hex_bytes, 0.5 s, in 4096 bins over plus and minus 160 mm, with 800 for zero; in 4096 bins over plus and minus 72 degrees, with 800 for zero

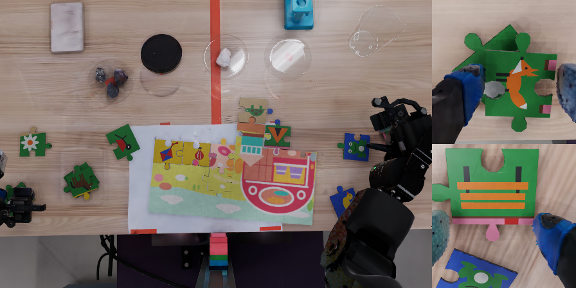R 340 831 96, 20 98 7, 34 -1 -94, 51. L -373 816 -2, 0 97 24, 100 1 -2, 43. Camera 848, 0 99 11, 100 0 0

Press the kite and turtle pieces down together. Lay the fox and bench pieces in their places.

5B87AE6758878055DA8179DFE0D84272A7F9B3F95D
